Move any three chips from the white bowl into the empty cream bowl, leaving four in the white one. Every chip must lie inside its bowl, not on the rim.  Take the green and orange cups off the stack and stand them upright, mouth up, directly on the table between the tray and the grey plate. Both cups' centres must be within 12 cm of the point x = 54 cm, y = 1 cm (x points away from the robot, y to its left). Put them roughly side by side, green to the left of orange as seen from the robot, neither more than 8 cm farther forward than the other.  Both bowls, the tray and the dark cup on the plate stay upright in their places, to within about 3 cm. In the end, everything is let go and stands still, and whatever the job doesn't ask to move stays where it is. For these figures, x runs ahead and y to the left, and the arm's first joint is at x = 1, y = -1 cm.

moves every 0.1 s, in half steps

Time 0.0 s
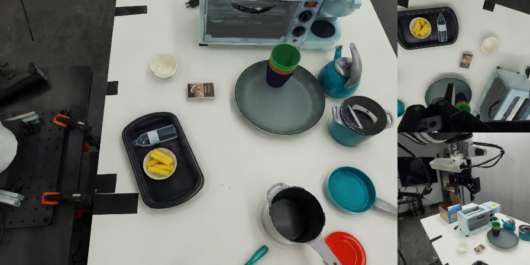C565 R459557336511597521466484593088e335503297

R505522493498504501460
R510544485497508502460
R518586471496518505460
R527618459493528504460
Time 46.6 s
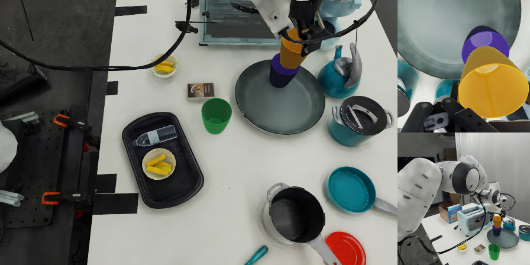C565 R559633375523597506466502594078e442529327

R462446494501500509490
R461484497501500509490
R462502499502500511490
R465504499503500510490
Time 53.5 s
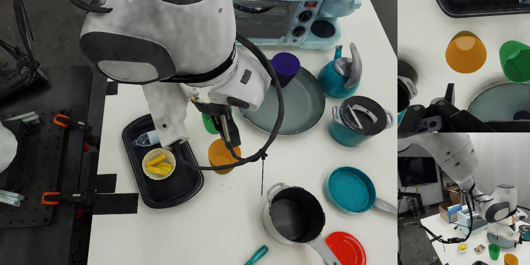C565 R508628316518598508464499593088e402496308

R387382560
R386388559
R389392557
R402406547497504495500
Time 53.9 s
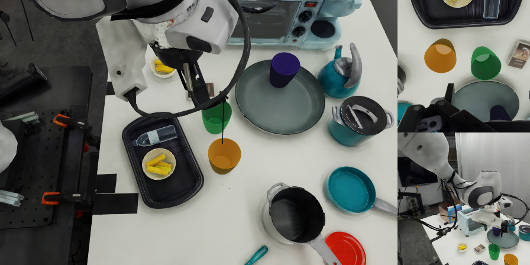C565 R494613327517598508464498593088e381492312

R417420536497504495500
R443448517497504495500
R465472504498504497500
R484490496
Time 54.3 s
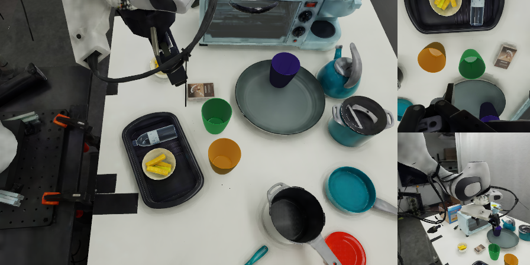C565 R486604331519598508464499593088e366492313

R493498495
R497500495
R500498496
R500498496
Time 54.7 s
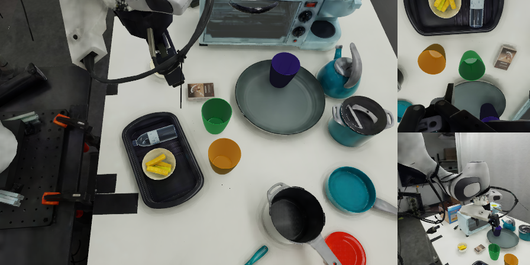C565 R485605331519598508465499593088e366492313

R500496496
R500496496
R501498495
R502498496
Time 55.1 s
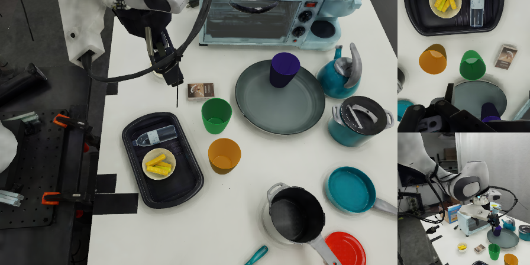C565 R485604330519598507465500594088e365492313

hold
hold
hold
hold
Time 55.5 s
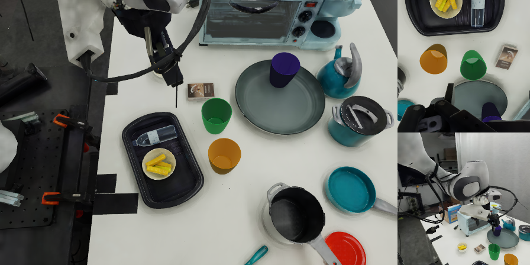C565 R485604330519598507466500594088e365492313

hold
hold
hold
hold
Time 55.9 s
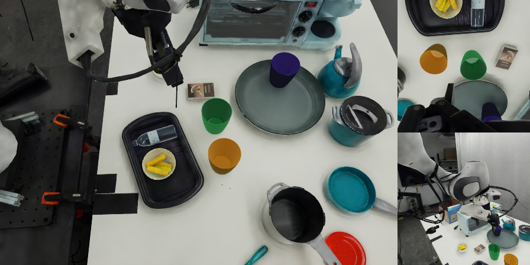C565 R485604330519598507466500594088e365492313

hold
hold
hold
hold
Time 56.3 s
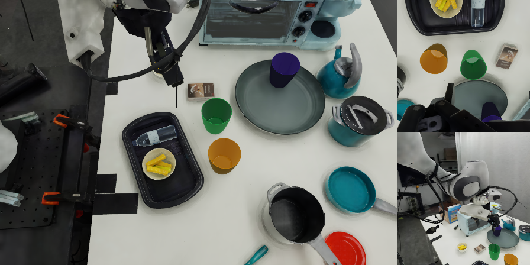C565 R485604330520598507466500594088e365492313

hold
hold
hold
hold
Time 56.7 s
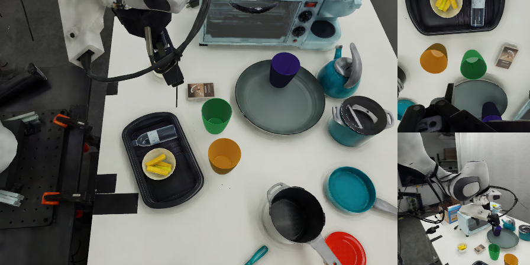C565 R485604330520598507466500594088e365492313

done
